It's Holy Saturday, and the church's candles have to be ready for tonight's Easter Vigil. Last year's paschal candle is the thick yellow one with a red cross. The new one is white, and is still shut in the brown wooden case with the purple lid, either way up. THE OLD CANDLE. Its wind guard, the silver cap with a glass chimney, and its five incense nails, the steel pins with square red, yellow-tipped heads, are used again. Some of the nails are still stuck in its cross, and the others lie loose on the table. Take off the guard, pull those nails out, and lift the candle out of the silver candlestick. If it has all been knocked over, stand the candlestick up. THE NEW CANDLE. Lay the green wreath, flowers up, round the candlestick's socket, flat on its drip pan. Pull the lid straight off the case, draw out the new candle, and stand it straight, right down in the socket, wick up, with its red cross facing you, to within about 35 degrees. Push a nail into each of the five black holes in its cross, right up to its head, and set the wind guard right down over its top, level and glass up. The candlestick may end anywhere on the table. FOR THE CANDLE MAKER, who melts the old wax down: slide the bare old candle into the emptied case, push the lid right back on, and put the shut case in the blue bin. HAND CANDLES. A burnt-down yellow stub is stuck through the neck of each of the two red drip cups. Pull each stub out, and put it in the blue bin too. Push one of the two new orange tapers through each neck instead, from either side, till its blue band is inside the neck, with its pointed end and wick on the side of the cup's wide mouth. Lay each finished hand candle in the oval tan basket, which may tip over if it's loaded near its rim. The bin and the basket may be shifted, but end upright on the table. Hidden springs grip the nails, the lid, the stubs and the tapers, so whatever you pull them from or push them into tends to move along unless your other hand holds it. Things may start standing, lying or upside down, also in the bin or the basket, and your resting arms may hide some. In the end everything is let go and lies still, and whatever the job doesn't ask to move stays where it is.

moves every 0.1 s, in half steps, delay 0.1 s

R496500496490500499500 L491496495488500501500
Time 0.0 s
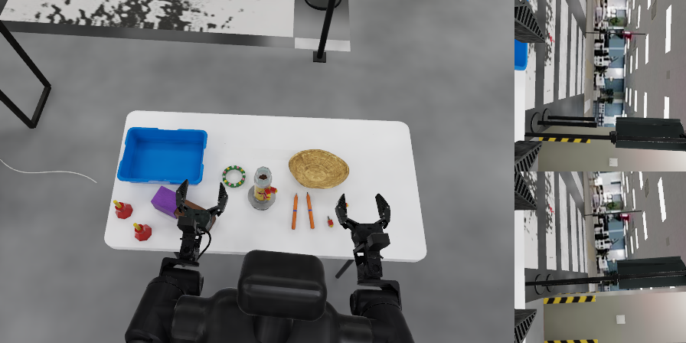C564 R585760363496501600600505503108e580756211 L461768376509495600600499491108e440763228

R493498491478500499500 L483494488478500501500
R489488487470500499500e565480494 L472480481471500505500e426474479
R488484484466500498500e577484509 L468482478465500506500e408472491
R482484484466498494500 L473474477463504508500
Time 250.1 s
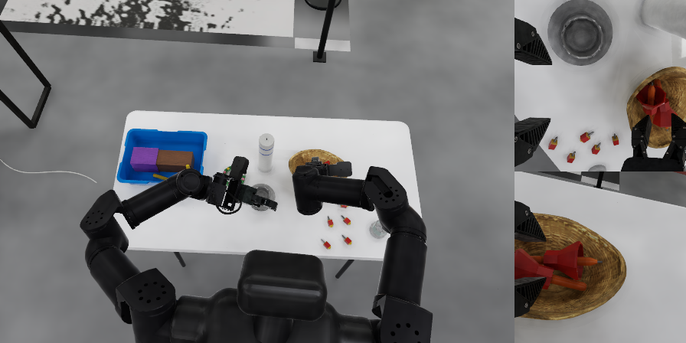C564 R562804400523583550511549414044e587703322 L513795360557582507576450458068e406727312

R500442496 L442528550517512512509
R503460494499510510500 L442528550516512514526
R505480491496516516500 L444528548516512514523
R511488489496520518500 L446526550517512512518
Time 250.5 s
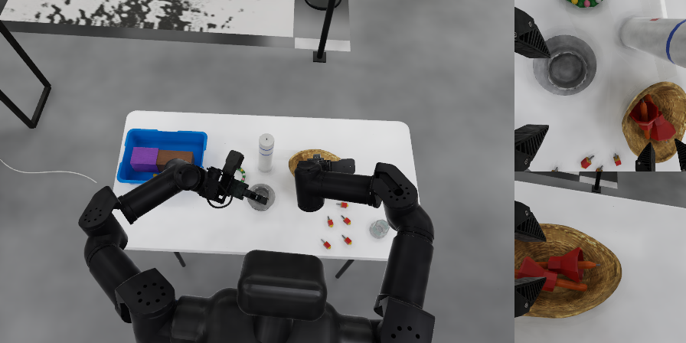C564 R562796398521585548502549413044e590700321 L503799371551585513575463445091e406725313

R507496491497512510500 L465518526509508507508
R505498493497512512500 L463518526509508507509
R505500489496516516500 L451526537515512512508
R511498489496520518500 L440528547516512514506
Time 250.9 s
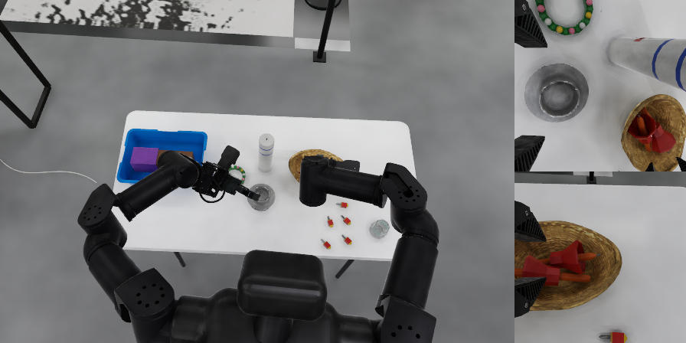C564 R562795396517588544489546412044e593700320 L495802378548586518572473436103e406723314

R509500493497512510500e510494497 L465518524509506507500
R509500495499512510500e510492497 L463520526509506507500
R509494495498516514500 L451526537515510510500
R511494493496520518500 L440530547517512512500
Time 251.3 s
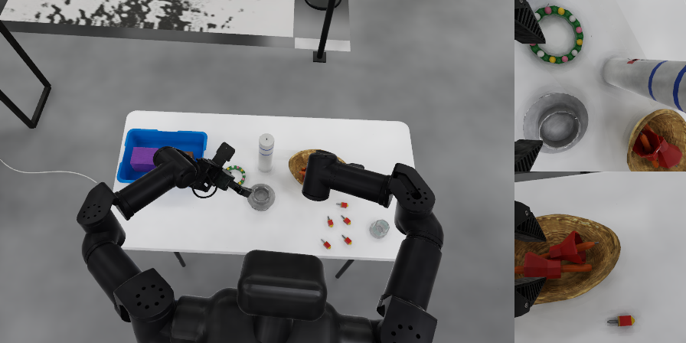C564 R563795394512591540476542412044e596700319 L488806386545586523568484429107e406722314

R511498489496522518496 L444532548517512512500
R512498487496522520500 L446534548516510514500
R509500489494520517500 L453534541513510512500
R513498489494524519500 L478544530507506507500e522524505
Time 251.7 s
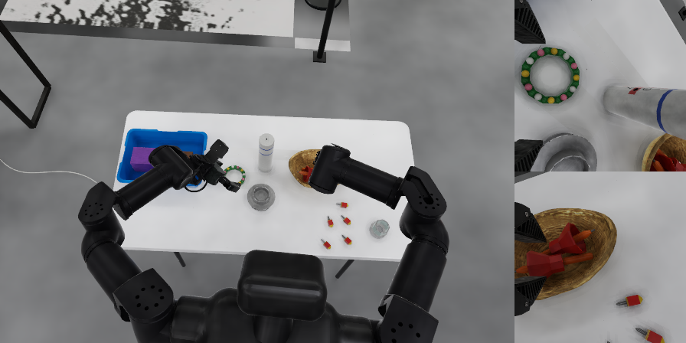C564 R564795392506593535459534415042e601702316 L479810396541586530562498422107e407722315

R512498485493528525500 L499558524e535536508
R516498484493530527500e537502480 L509544505
R516498482493530525500e535500480 L494520499
R518494488495530524500 L490506501
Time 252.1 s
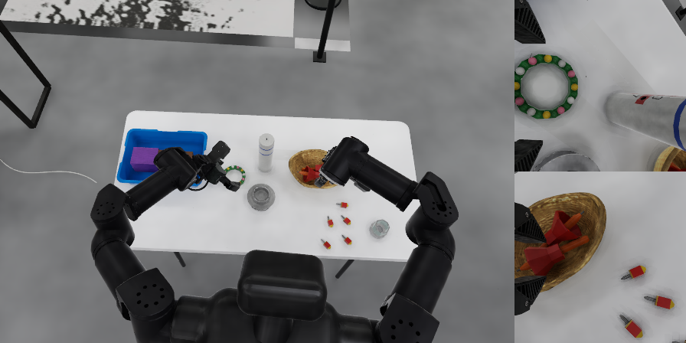C564 R564794388494595530438520424041e606704313 L480817399540586531561500421107e411726316

R514494487495530526500 L492506499
R514500482493530527495 L492506497
R516498482493530527495 L492506497
R516498484493530527495e534504472 L494504497
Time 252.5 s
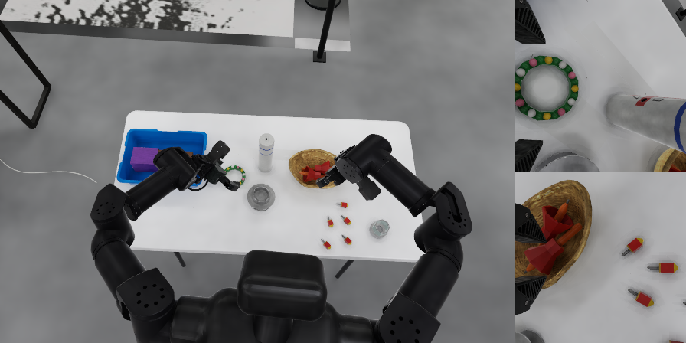C564 R566793385482594528422503438038e613707308 L479817399540586531562500421107e411726316

R514498484493528525500e534502472 L496504500
R520500484491528523500
R516500484491530525500
R518500484493530525500
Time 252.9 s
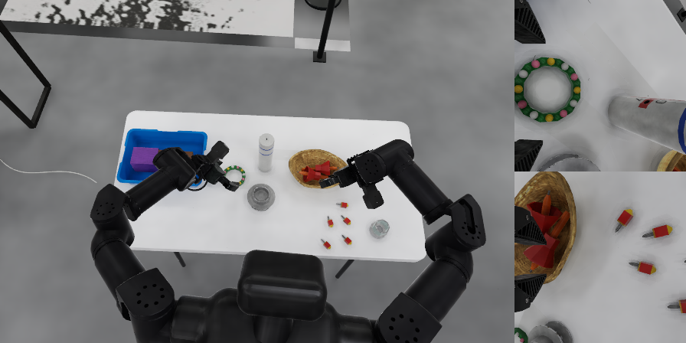C564 R566792381469591528412484455036e619709302 L479818399540586531562500421107e411726316

R518500484493530525500
R516500482493530525500
R514502482491528525500
R514502480491528525500
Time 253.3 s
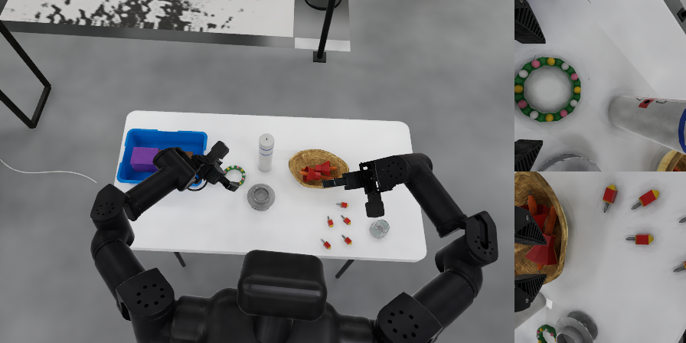C564 R568791378458585531410465474036e625711294 L479818399540587531562500421107e411726316

R514502482493528523500
R514504485494518513500
R512506485494514513500
R508498487496518518500
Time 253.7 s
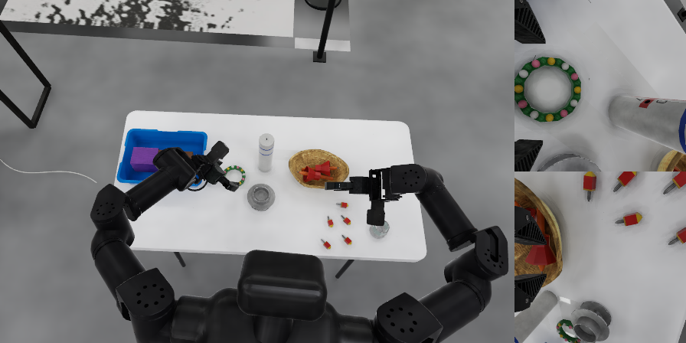C564 R568790376451580534413451488036e630713287 L479818399540587531562500421107e411726316

R514502485494518515500
R510504485494518515500
R510502485494520517500
R510506485495512509500
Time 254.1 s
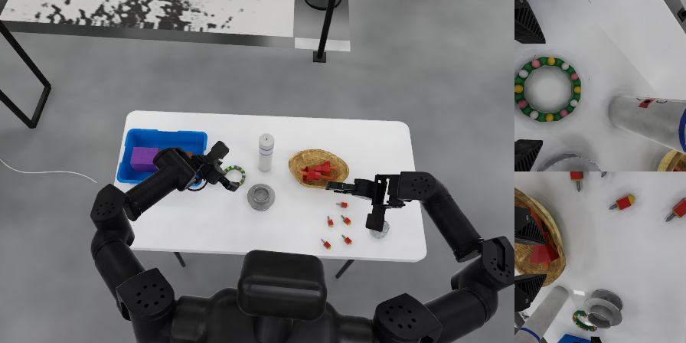C564 R570789374446574539420440502036e632714282 L479818399540587531562500421107e411726316

R507506493
hold
hold
L505512505
L511524511
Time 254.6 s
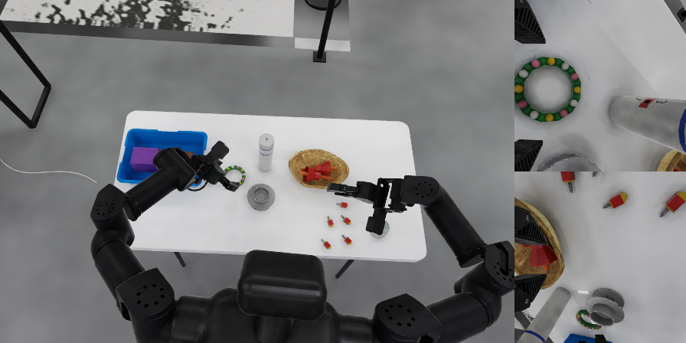C564 R570790373446574539420440504036e633714280 L479818400540586531562500421107e412726317

L513530512
L507526511
L505520509
L502512504
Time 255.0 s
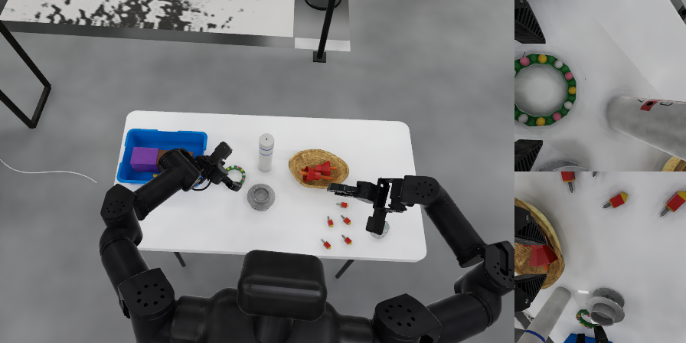C564 R570790373446574539420440504036e633714280 L481823402540586531562500421107e416729318

L504510502
L504510504
L505512505
L504514504
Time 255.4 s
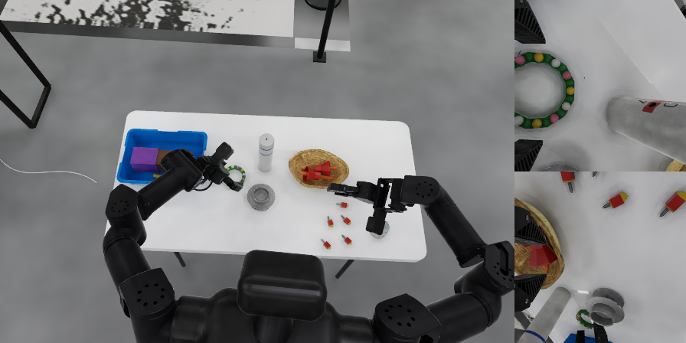C564 R570790373446574539420440504036e633714280 L482825403540586531562500421107e419730319

L505514505
L502508502
L500502502500500500471
L498500502500500500471
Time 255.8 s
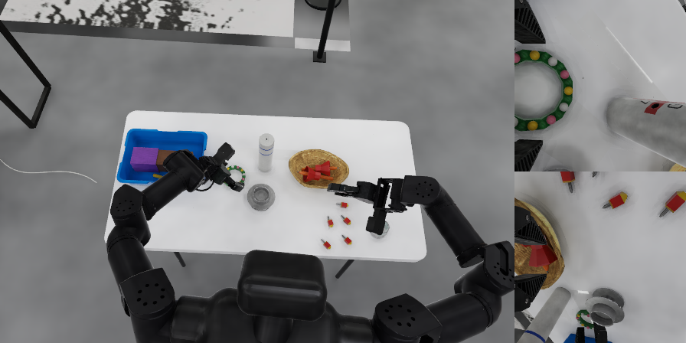C564 R571790373446574539420440504036e633714280 L483827403540586531562500421104e420731319

L498500500500500500475
L500500500500500500486
L500496502500500500487
L500494500500500500487
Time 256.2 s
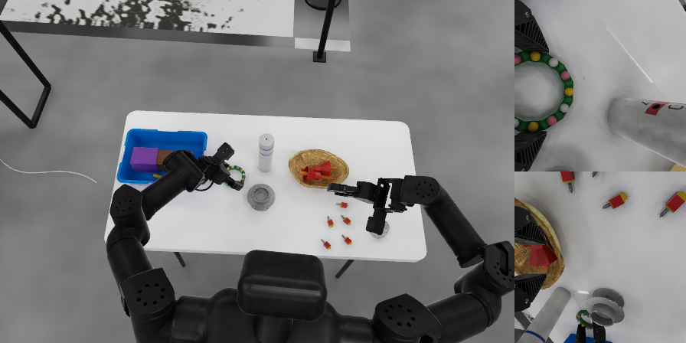C564 R571790373446574539420440504036e633714280 L483827403540587530562500421092e420731319

L500494500
L500496502
L500496504
L498496504
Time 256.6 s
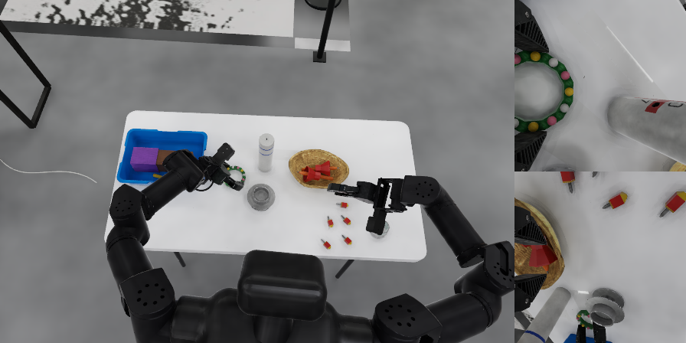C564 R571790373446574539420440504036e633714280 L483827403540587530561500421092e420730319

L500496502
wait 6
L500472500
L502442498
L521412488500492502490
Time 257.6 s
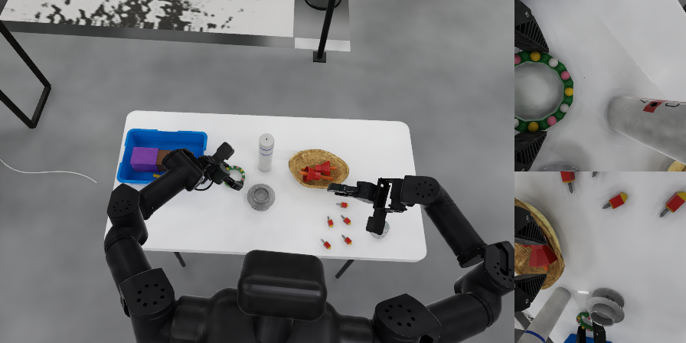C564 R571790373446574539420440504036e633714280 L482822402539587530562499422092e418728319

L541402473498484502490
L561400457498482502490
L562404453498480504490
L564436449496480502490
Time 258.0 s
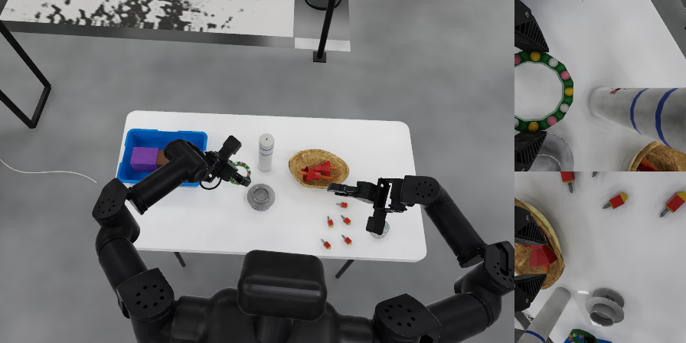C564 R571790373446574539420440504036e633714280 L491803395531589533574500432092e415726319

L562468453496482502490e532542498
L558490448494480503490e539550494
L542494467494488499490
L531510475496490500490
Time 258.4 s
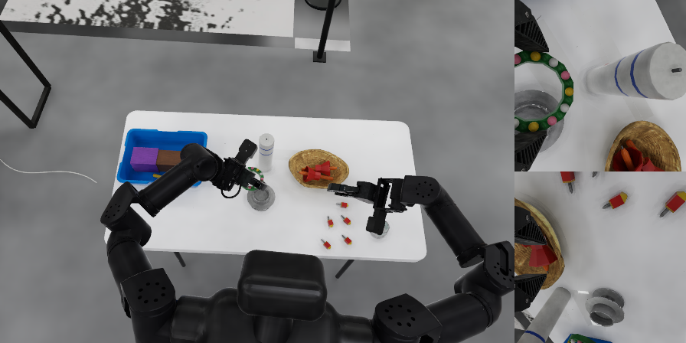C564 R571790373446574539420440504036e633714280 L502798386525591534581499442092e420731318

L525522479498486502490
L534528468496490502490
L527522473496492502490
L520516482498494500490
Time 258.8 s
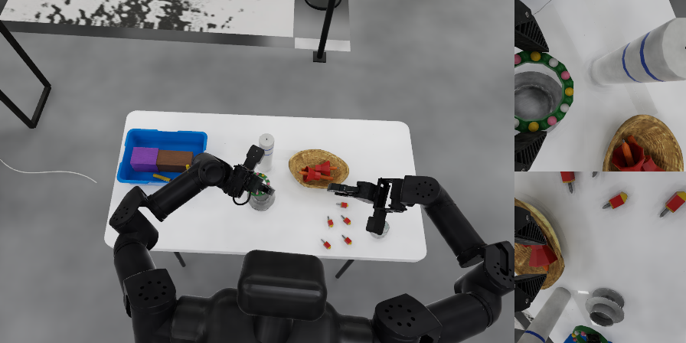C564 R571790373446574539420440504036e633714280 L506801382521592535586500449092e423736318

L512518487
L507520491498498502490
L507520493
L509518493
